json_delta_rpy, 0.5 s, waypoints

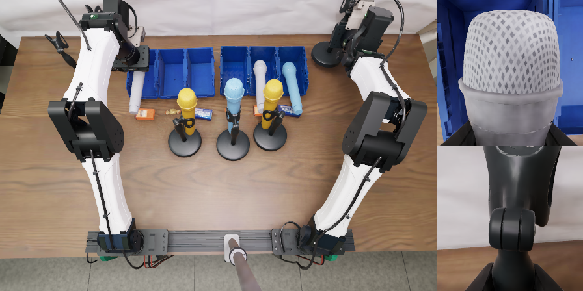R 647 -394 168, 90 -8 -44, -8 -100 2, 24. L 533 251 124, 25 -2 -97, -2 -100 2, 38. Camera 57 -4 791, 30 1 -95, 0 -100 -1

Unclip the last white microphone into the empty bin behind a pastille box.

{"right": {"position": {"x": 17.7, "y": -7.4, "z": -11.5}, "rotation": {"roll": 1.3, "pitch": -5.9, "yaw": -4.2}, "grip": 0.00}, "left": {"position": {"x": 3.0, "y": 13.7, "z": -51.9}, "rotation": {"roll": 0.8, "pitch": 6.0, "yaw": 2.5}, "grip": 0.00}}
